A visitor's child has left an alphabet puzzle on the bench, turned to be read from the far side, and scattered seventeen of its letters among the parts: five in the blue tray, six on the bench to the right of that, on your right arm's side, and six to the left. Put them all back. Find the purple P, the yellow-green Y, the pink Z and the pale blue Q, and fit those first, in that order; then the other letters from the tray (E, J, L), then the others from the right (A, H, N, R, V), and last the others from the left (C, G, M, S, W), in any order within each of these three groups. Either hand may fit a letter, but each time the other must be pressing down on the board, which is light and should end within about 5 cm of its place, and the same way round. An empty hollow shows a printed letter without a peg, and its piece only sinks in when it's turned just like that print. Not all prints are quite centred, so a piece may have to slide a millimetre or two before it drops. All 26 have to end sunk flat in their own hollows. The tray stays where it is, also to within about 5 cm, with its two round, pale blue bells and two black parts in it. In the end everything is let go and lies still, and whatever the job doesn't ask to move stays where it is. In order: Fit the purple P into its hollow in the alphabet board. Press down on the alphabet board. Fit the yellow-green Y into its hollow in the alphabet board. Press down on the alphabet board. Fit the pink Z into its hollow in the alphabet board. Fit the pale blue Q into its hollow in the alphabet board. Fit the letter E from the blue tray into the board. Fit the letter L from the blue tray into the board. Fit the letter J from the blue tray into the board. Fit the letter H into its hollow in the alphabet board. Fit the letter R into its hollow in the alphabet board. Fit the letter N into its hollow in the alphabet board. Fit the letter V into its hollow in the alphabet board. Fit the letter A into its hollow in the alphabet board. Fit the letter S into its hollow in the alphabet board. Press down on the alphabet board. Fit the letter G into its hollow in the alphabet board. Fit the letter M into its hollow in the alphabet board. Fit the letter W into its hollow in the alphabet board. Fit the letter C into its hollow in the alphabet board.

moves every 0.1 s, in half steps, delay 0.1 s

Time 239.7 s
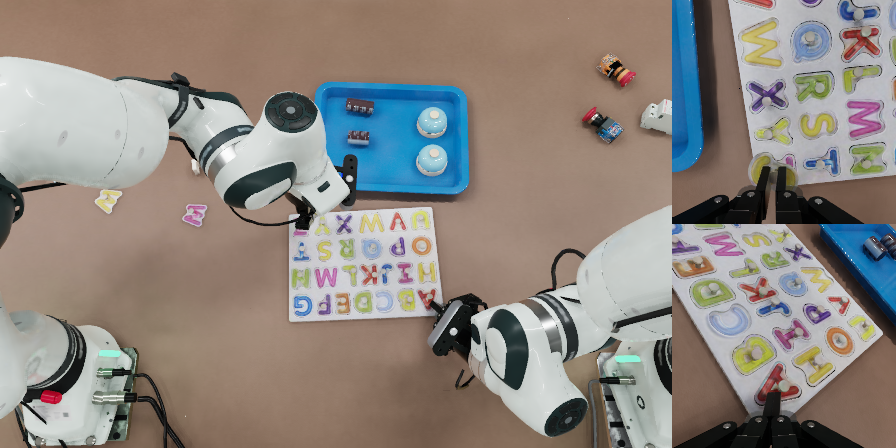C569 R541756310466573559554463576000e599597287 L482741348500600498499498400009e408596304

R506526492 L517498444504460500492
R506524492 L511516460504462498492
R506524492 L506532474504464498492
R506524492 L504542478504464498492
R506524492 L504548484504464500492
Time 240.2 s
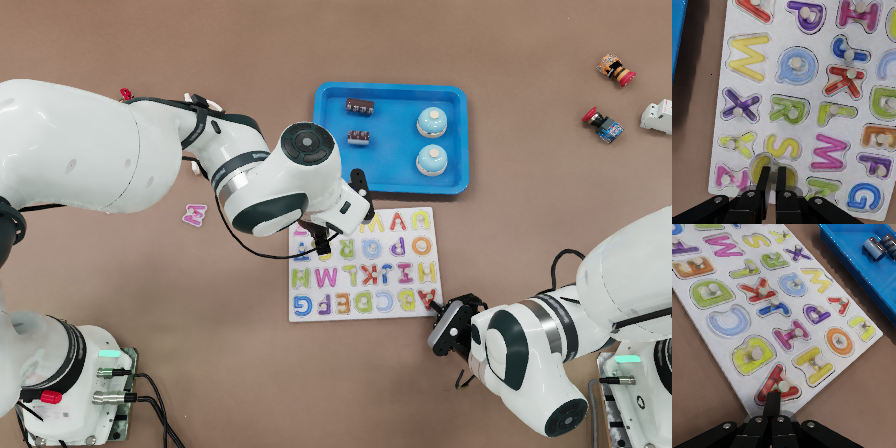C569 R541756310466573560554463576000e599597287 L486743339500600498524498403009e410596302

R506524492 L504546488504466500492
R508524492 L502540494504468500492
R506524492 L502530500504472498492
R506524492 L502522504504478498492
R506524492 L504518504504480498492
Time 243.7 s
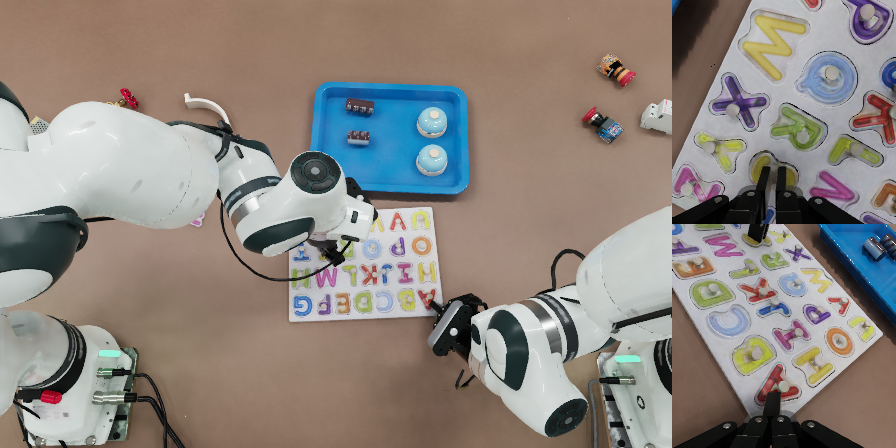C569 R541756310466573560554463576000e599597287 L488756338500600501551501414009e420602303

R508524492 L504508502
R508524492 L504508502
R506524492 L502508502
R508524492 L502508500
R508524492 L502508500
R508524492 L502508500
R508524492 L502508500
R508524492 L502508500
R508524492 L502508502
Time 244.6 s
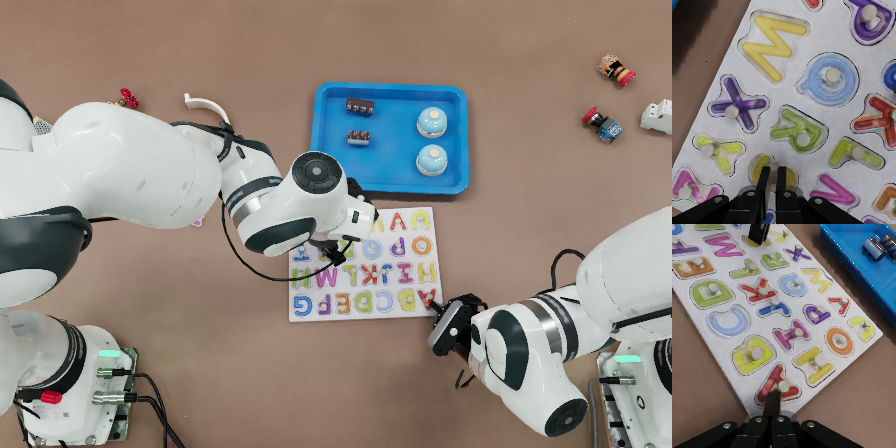C569 R541756310466573560554463576000e599597287 L488756338499600501552501414009e420603303

R508524492 L502508502
R508524492 L502508502
R508524492 L502508502
R508524492 L502508500
R508524492 L502508502
R508524492 L502508502
R508524492 L502508502
R508524492 L500502500
R508524492 L500494500
R508524492 L500492500500504498528
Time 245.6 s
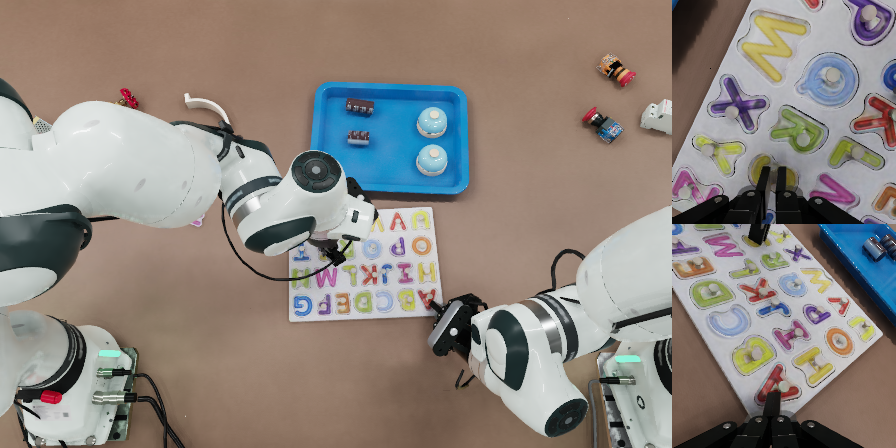C569 R541756310466573560554463576000e599597287 L488756338500600500552500414009e420603303

R508524492 L500490500500504500528
R508524492 L500480500500504500528
R508524492 L498470500500502500514
R508524492 L496450500
R508524492 L494432498
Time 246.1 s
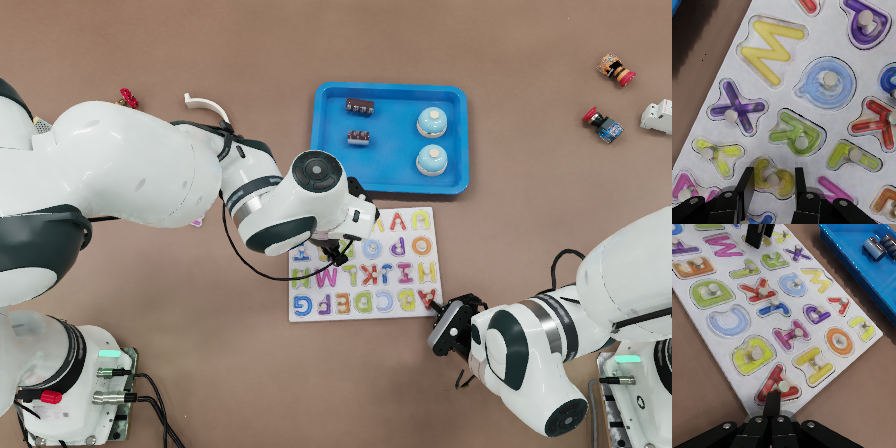C569 R541756310466573560554463576000e599597287 L489756338501600500551500414037e419602303

R508524492 L476426508500486502500
R508524492 L458424519498468502500
R508524492 L437438531500452502500
R508524492 L421452537498444502500
R508524492 L411464536498442502500
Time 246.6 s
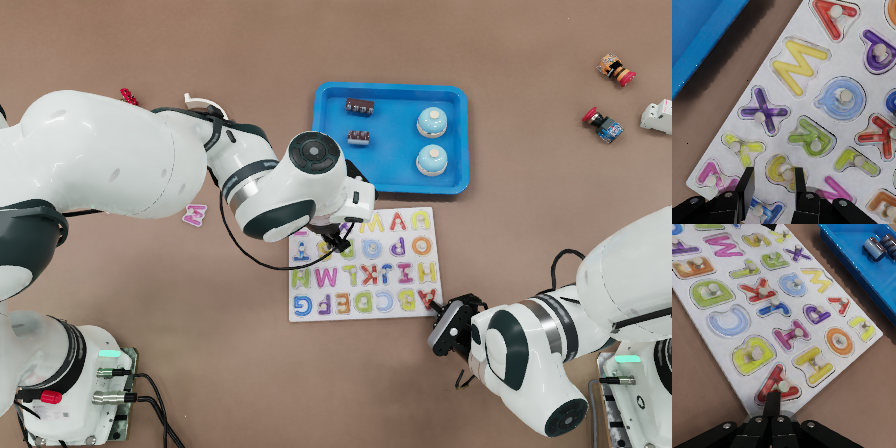C569 R541756310466573560554463576000e599597287 L487748344501600501565500424037e415599303

R508524492 L409470534498440502500
R508524492 L411472534498440500500
R508524492 L413472531498440500500
R508524492 L417472531498440498500
R508524492 L417474531498440498500
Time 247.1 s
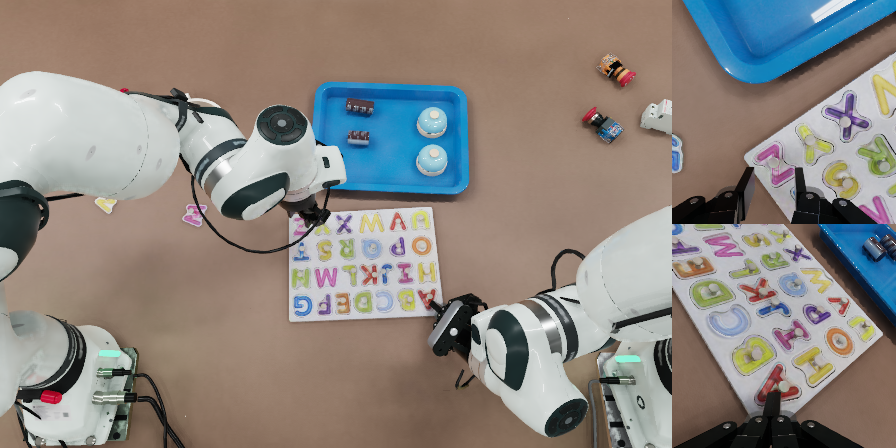C569 R541756310466573560554463576000e599597287 L474748354499600501588501453037e411597304

R508524492 L421476533500440498500
R508524492 L423478533500438498500
R508524492 L425480533500438498500
R508524492 L425484531498438496500
R508524492 L428488525498442496500
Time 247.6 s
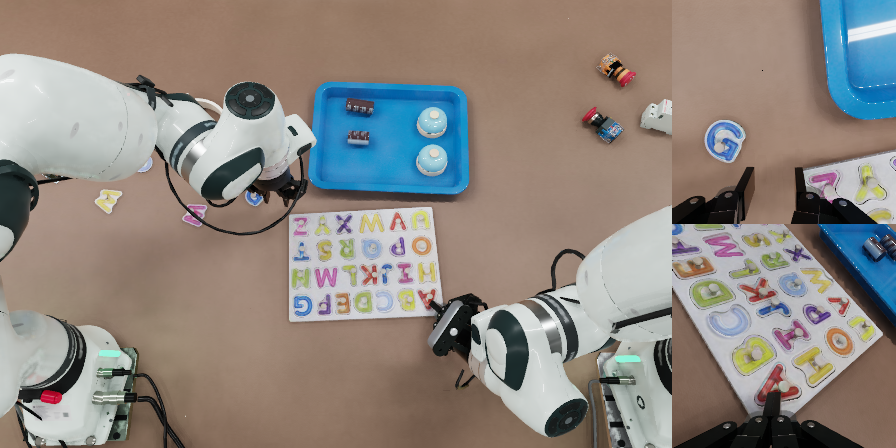C569 R541756310466573560554463576000e599597287 L462748364499600501599502488037e408596306

R508524492 L434492519498448496500
R508524492 L444494511500456498500
R508524492 L456500503500460498500
R508524492 L468504497500464498500
R508524492 L474506492498466498500
